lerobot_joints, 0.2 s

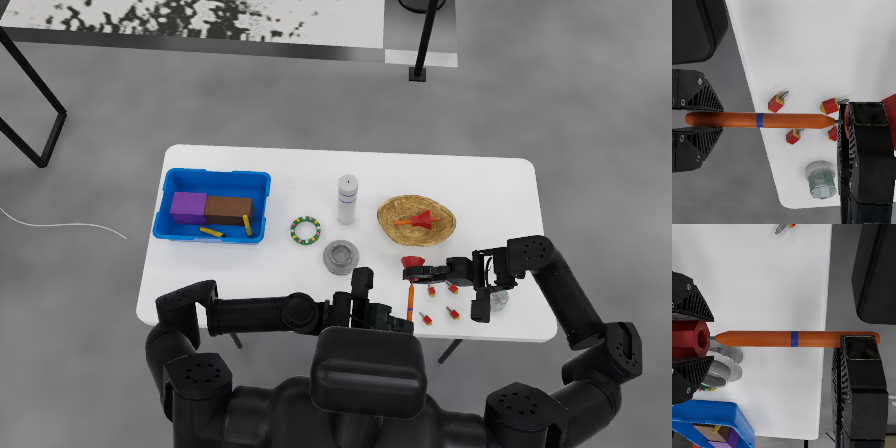R joints -42 -54 50 -78 63 -68 4, 412 -141 125, 8 76 -64, -6 65 76, 33. L joints -45 37 -82 -121 128 9 48, 269 -135 123, 5 -66 -75, -9 -75 65, 14. Camera -26 35 1298, 44 3 -90, 9 -100 1
{"right_j1.pos": -42.4, "right_j2.pos": -54.4, "right_j3.pos": 50.0, "right_j4.pos": -78.4, "right_j5.pos": 63.2, "right_j6.pos": -67.6, "right_j7.pos": 4.4, "right_grip.pos": 30, "left_j1.pos": -44.5, "left_j2.pos": 37.1, "left_j3.pos": -81.8, "left_j4.pos": -120.7, "left_j5.pos": 127.6, "left_j6.pos": 8.8, "left_j7.pos": 48.2, "left_grip.pos": 13}

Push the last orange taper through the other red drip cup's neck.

{"right_j1.pos": -42.4, "right_j2.pos": -54.4, "right_j3.pos": 50.0, "right_j4.pos": -78.4, "right_j5.pos": 63.2, "right_j6.pos": -67.6, "right_j7.pos": 4.4, "right_grip.pos": 17, "left_j1.pos": -45.6, "left_j2.pos": 37.2, "left_j3.pos": -81.4, "left_j4.pos": -119.4, "left_j5.pos": 128.6, "left_j6.pos": 10.2, "left_j7.pos": 47.5, "left_grip.pos": 0}
